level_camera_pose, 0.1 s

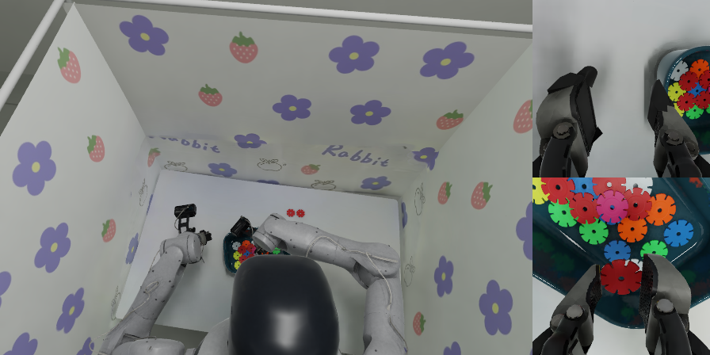R -1 1235 327, -12 99 8, 59 0 80, 30. L -219 1177 351, 5 89 45, 98 -12 14, 37. Camera 1337, 1 90 44, 100 -1 0
R500809332488599508559500580030 L445794338505589545598488514037

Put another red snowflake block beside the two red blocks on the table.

R503807334487599509561501580026 L445794338505589545598488514038
